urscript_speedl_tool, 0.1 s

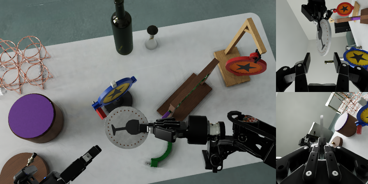R 16 724 125, -99 9 6, 11 87 48, 7. L -112 739 66, 74 -10 67, -2 99 17, 53. Camera 1011, 0 96 30, 100 0 0

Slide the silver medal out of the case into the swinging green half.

speedl(in_tool([-0.009, 0.034, -0.067, -0.17, -0.08, -0.70]), a=5) # right
rq_move(255) # right
speedl(in_tool([0.002, 0.004, -0.003, -0.03, 0.03, 0.02]), a=5) # left
rq_move(96) # left
